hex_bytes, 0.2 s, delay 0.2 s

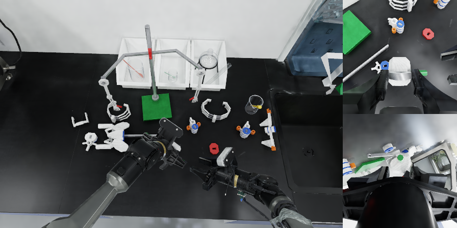R 90 735 200, -82 39 42, -56 -43 -71, 34. L -2 717 251, 31 88 36, 78 -2 -62, 35. Camera 839, 0 88 47, 100 0 0

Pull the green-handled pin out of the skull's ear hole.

8047FE849800800800A897FC7FA804800800800FFF
